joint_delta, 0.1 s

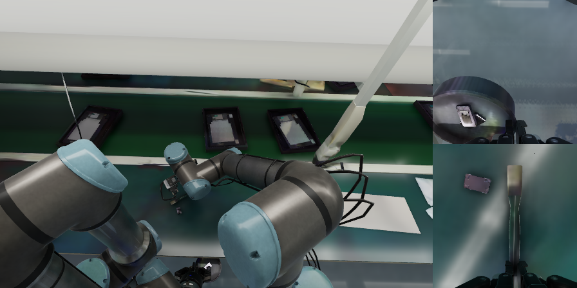R joints 124 -71 114 -133 -100 92, 381 59 29, 9 -15 -99, 84 54 -1, 9. L joints -42 -90 159 -136 -64 -139, 92 35 -38, 56 -2 -82, -1 100 -3, 6. Camera -84 -26 935, 62 0 -78, 2 -100 2

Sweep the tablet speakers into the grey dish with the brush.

R504503504493496500491 L500500500500500500494
